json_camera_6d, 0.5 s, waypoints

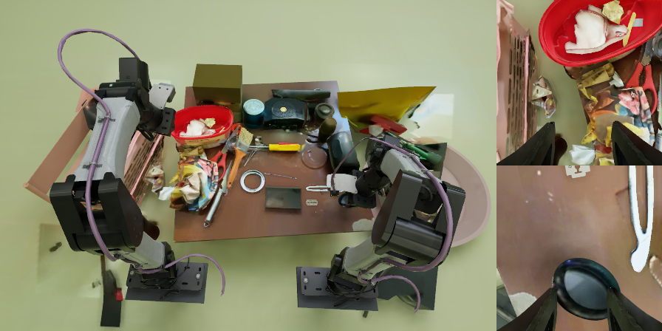R 303 102 859, -16 47 87, 16 -86 49, 34. L -231 -110 791, 8 9 99, 98 19 -9, 39. Camera 850, 0 -48 -87
{"right": {"position": [0.303, 0.102, 0.859], "rotation": [-0.974, -0.216, -0.067, 0.155, -0.855, 0.494], "gripper": 0.034}, "left": {"position": [-0.231, -0.110, 0.791], "rotation": [0.199, -0.978, 0.069, 0.977, 0.192, -0.093], "gripper": 0.039}}

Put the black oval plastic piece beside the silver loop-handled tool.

{"right": {"position": [0.328, 0.108, 0.874], "rotation": [-0.979, -0.177, -0.103, 0.107, -0.870, 0.480], "gripper": 0.031}, "left": {"position": [-0.231, -0.108, 0.786], "rotation": [0.200, -0.978, 0.056, 0.977, 0.194, -0.093], "gripper": 0.040}}
